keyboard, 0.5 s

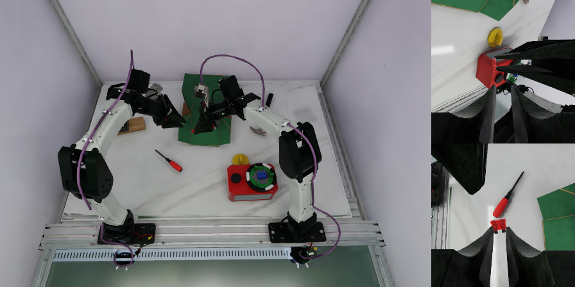R -69 771 527, -91 40 -11, 6 40 91, 17. L -121 728 527, 67 69 28, 63 -72 28, 20. Camera 960, 0 86 51, 100 0 0

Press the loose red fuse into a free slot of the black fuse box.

R> d1 w2 x7 L> r1 x1
